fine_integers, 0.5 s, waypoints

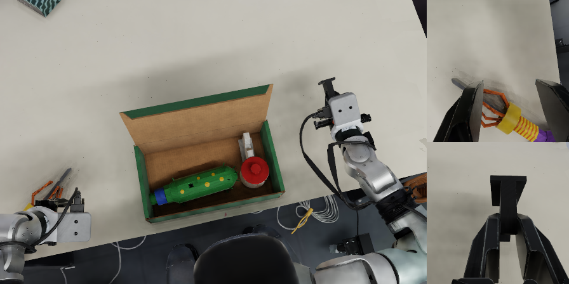R 351 -288 88, 93 -8 -37, 0 -98 21, 12. L 225 291 105, 18 -22 -96, -94 26 -23, 45. Camera 76 37 933, 27 -6 -96, -23 -97 0
35061,-28797,8762,24543,1746,16477,1150,22539,29068,10453,-18536,24805,-4421,4514

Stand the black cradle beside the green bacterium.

29165,-22867,12819,21572,12553,18823,0,22166,39154,8458,-25929,15868,-7162,4642
